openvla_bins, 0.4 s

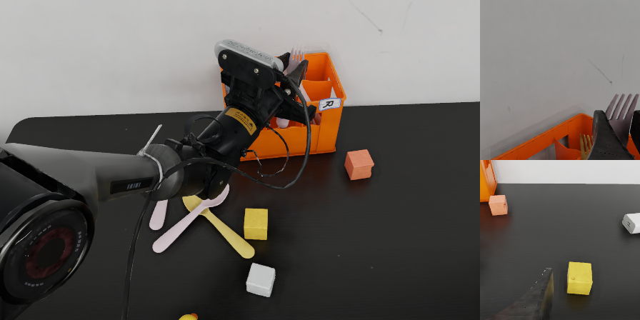R 370 154 418, 12 -45 89, 99 1 -12, 100. L 77 -138 591, 58 -66 47, 82 47 -34, 23. Camera 558, -4 -65 -75

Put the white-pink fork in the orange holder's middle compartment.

128 128 128 128 128 128 255 128 136 135 127 125 129 49
